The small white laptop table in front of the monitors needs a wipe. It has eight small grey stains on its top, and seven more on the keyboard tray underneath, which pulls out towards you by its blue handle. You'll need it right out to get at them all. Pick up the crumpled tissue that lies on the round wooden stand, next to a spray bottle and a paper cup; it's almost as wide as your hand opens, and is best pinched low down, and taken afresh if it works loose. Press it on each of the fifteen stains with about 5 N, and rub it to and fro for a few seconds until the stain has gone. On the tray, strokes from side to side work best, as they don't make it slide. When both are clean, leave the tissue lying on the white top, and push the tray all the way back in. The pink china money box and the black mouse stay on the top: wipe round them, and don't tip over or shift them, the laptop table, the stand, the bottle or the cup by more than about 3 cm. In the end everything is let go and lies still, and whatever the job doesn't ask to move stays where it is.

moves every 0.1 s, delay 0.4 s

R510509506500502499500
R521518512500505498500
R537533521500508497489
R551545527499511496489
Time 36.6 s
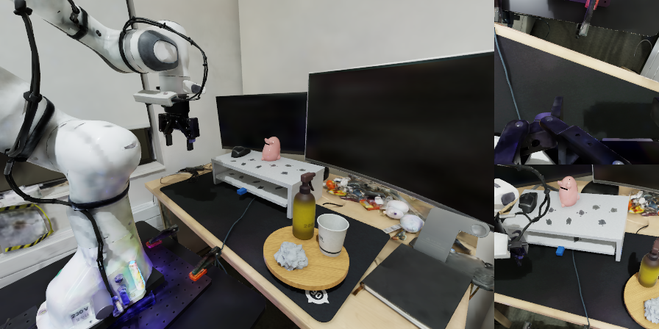C520 R440548421490599502413490548088e396458313

R560553531498513495484
R564557533497514495493
R564557535497514495487
R565555537497514495493
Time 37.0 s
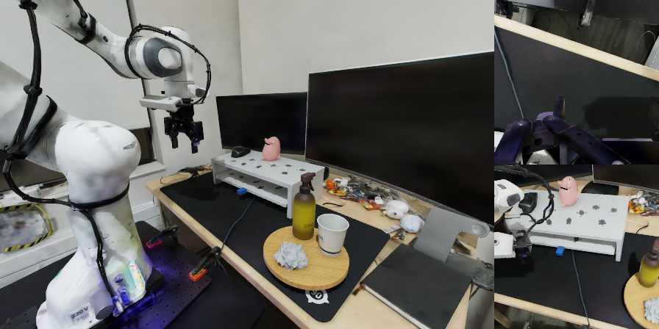C520 R443551425491600504414490550085e397456317

R560549536497513496488
R555545534497512496494
R544536529497509497493
R535528524498507497500
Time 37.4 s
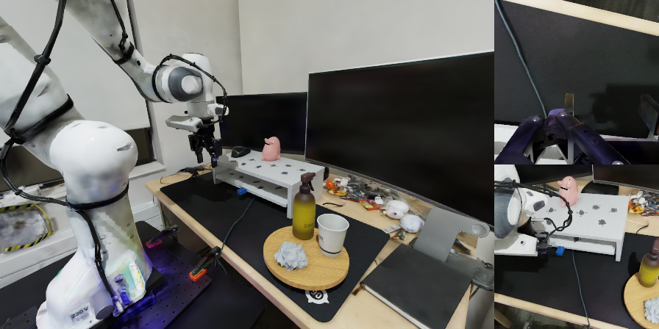C520 R461568434498600506422495562066e408447340

R524516517499505498500
R515507511499503498500
R510500506
R507497503
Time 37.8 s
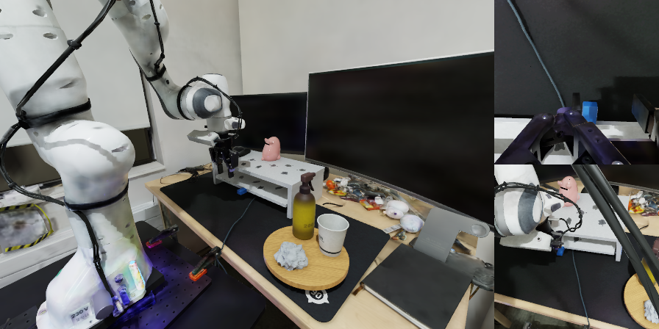C520 R475581441502600504429498570055e421445359

R506497502
R506497501
R505498501
R503499501
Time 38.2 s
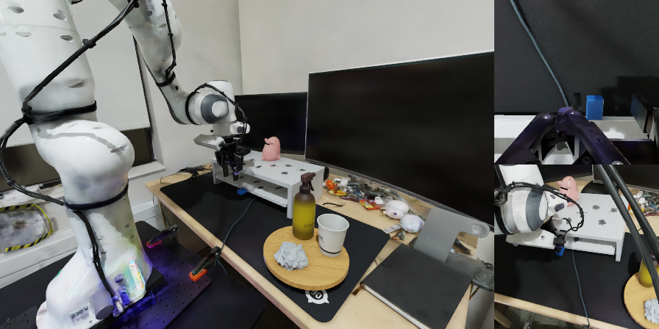C520 R479585444502600504430499572054e425446366

hold
hold
hold
hold
